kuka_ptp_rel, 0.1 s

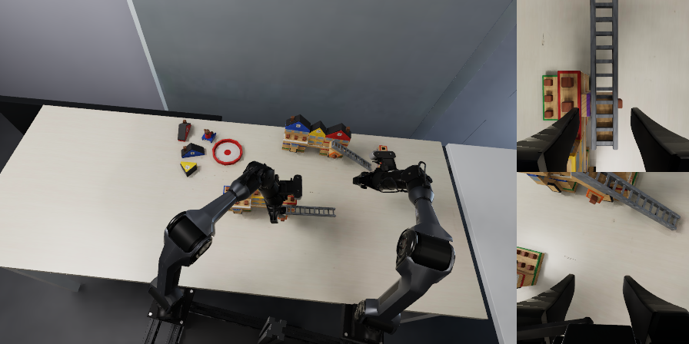R joints -6 107 -76 36 51 -41, 431 -289 152, 42 36 -83, 23 -93 -29, 56. L joints -41 107 -93 -21 67 58, 307 -14 139, 1 -34 -94, -100 -5 1, 55. Camera -120 43 1056, 51 3 -86, 10 -99 3

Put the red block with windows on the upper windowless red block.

R: PTP_REL {A1 -0.10, A2 2.09, A3 -2.91, A4 -1.68, A5 0.09, A6 1.67}
L: GRIP(55.1)
